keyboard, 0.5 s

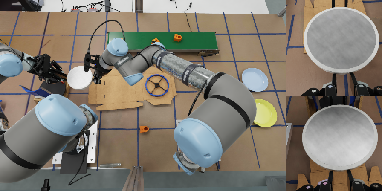R -263 779 360, -53 85 0, 0 0 100, 24. L -429 779 359, 54 84 1, 1 0 -100, 25. Camera 987, 1 95 31, 100 -1 0

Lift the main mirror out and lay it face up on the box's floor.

R> d18 f12 w2 x1 L> d18 f13 x1
